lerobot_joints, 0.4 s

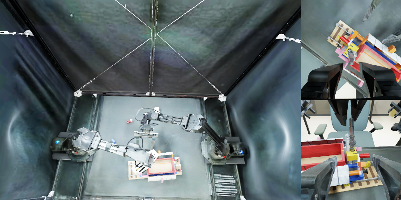R joints -20 42 -16 76 101 -121, -44 28 181, -99 5 -13, 4 100 3, 61. L joints -15 24 -30 -2 98 -148, -133 23 223, -1 5 -100, 67 -74 -5, 30. Camera -229 15 1235, 45 -1 -89, 2 -100 2
{"right_j1.pos": -20.1, "right_j2.pos": 41.7, "right_j3.pos": -15.9, "right_j4.pos": 75.9, "right_j5.pos": 101.2, "right_j6.pos": -120.6, "right_grip.pos": 98, "left_j1.pos": -15.1, "left_j2.pos": 23.5, "left_j3.pos": -30.4, "left_j4.pos": -1.8, "left_j5.pos": 98.2, "left_j6.pos": -148.2, "left_grip.pos": 47}

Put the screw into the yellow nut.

{"right_j1.pos": -20.1, "right_j2.pos": 41.7, "right_j3.pos": -15.9, "right_j4.pos": 75.9, "right_j5.pos": 101.2, "right_j6.pos": -120.6, "right_grip.pos": 99, "left_j1.pos": -16.4, "left_j2.pos": 19.8, "left_j3.pos": -25.7, "left_j4.pos": -0.9, "left_j5.pos": 94.0, "left_j6.pos": -148.8, "left_grip.pos": 49}
